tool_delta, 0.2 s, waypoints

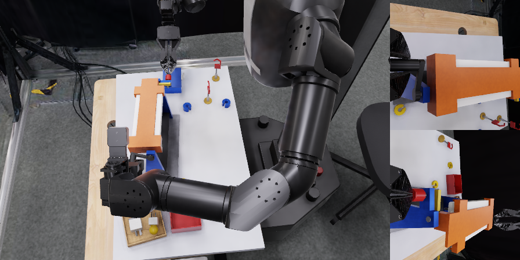R -98 966 853, 0 42 -91, -100 0 0, 0. L -187 936 480, 0 76 65, 100 1 0, 18. Camera 1192, 0 85 53, 100 0 0

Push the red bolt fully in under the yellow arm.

R503500507500500500500 L500500500500500500484
